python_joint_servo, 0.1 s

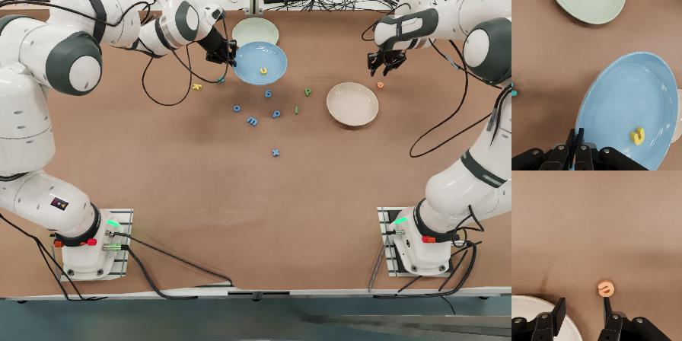R joints 6 23 -1 -117 0 140 5, 585 -477 73, -2 0 -100, -1 -100 0, 46. L joints -23 31 -10 -101 -38 141 -2, 572 83 145, 0 -52 -85, -1 -85 52, 6. Camera -264 29 1087, 40 -2 -92, -2 -100 1
right.servo_j([0.098, 0.402, -0.024, -2.050, 0.004, 2.443, 0.090])
right.gripper.move(0.046)
left.servo_j([-0.394, 0.535, -0.170, -1.768, -0.660, 2.467, -0.035])
left.gripper.move(0.006)

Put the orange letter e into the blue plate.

right.servo_j([0.056, 0.414, -0.028, -2.088, 0.017, 2.514, 0.034])
left.gripper.move(0.000)
